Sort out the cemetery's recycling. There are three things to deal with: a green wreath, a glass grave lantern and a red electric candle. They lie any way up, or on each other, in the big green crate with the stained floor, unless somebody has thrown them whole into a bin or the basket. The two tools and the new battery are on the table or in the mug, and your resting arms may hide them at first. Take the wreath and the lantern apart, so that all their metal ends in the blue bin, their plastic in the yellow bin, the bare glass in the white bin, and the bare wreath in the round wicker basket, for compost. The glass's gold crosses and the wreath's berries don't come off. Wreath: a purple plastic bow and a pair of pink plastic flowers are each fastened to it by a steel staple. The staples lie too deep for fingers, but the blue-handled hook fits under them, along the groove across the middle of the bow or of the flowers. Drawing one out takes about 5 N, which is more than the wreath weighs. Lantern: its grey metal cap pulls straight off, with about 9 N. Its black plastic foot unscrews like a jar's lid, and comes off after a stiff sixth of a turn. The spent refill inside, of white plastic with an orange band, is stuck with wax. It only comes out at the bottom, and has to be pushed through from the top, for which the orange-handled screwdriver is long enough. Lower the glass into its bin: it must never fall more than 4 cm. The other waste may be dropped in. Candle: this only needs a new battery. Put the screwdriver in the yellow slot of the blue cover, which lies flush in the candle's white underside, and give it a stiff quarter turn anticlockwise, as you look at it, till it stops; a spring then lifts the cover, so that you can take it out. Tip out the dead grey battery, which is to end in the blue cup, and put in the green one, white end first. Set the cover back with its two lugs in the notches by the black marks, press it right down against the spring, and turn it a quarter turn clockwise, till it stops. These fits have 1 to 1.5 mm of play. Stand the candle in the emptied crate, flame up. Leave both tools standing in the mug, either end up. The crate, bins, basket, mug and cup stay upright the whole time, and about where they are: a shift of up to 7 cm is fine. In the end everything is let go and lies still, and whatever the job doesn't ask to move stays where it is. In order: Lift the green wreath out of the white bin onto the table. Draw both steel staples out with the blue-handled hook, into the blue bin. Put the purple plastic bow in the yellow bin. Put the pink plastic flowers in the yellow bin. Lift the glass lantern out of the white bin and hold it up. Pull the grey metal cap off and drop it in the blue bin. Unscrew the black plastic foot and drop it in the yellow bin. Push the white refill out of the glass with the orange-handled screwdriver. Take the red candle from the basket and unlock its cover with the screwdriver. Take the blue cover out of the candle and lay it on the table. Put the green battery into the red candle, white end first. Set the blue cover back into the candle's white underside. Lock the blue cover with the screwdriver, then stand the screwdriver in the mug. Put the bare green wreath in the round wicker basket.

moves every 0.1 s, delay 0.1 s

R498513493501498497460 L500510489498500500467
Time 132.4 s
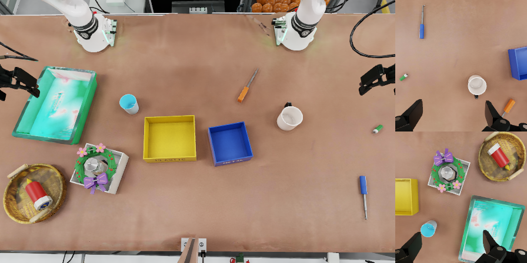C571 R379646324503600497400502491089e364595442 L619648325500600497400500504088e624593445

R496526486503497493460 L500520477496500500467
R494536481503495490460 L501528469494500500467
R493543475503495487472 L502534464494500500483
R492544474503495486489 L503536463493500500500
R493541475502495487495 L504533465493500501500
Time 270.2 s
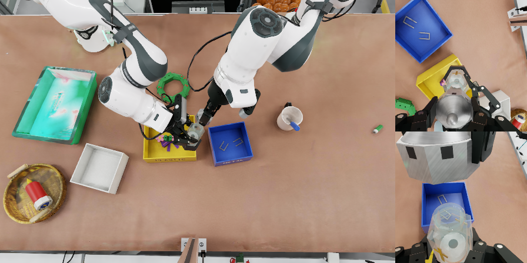C571 R497704316565575490504483402055e389617412 L504676320470594482456469416050e592605431

R502501500 L503499504
R502502500 L502499503
R502502500 L501500502
R502502500
hold
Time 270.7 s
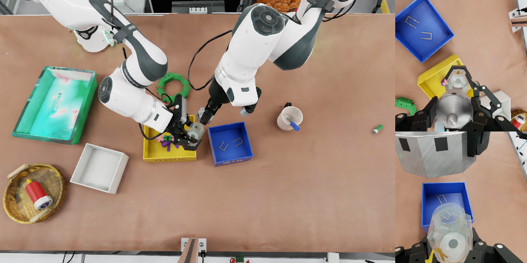C571 R497704316565575490504483402055e389617412 L505675321470594482456470415050e592605432

hold
hold
hold
hold
hold
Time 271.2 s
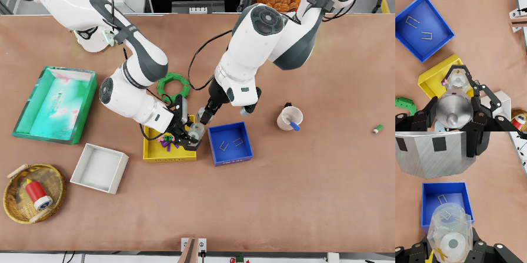C571 R498705316565575490505483402055e389617412 L505676321471594482456470415050e592605432

hold
R498493514506497497490 L504490503
R497487528512494494490 L508480506500501500490
R496483536515493491490 L513490517500505498490
R494478538515492490490 L517503527501510497490
R493477535513493491490 L517516531501512496490
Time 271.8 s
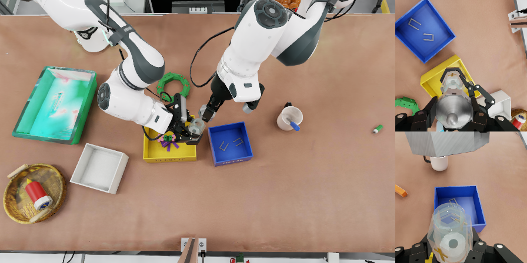C571 R498704322569573502510493401055e388617412 L507673323471594482455470416050e594603433

R493477539514493491490 L518528533501515496490
R493479542515493490490 L518533531500517495490
R494482540514494491490 L515529525499516496490
R492483544516493491490 L514532518498518496490
R491483549518492490490 L514534512498520496490
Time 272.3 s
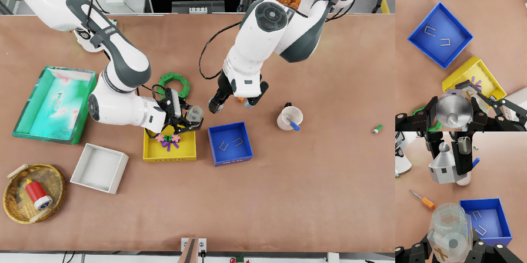C571 R498698333575563521521508403055e383616411 L514683334476597489440477424050e598600437

R490483555521491489490 L515539505498523496490
R490483557522490488490 L515542500498523495490
R489484556523490487490 L515543495498523495490
R490485554523490487490 L513545491498523494490
R490485549524490487490 L512547488498523494490
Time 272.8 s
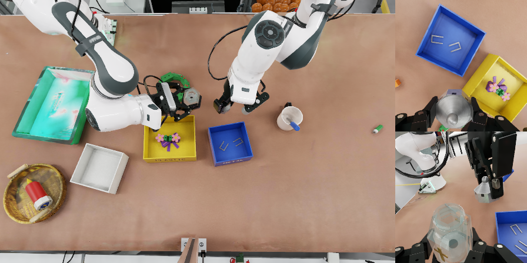C571 R495693351576545546537528411055e378616409 L522697338482598495421482442050e599600437

R491485545524490486490 L511549487499523494490
R490483540525490486490 L510549486499523494490
R489482537525490485490 L511549485499523494490
R488480531525490486490 L509548478498523494490
R488477526525491486490 L508547472498523495490
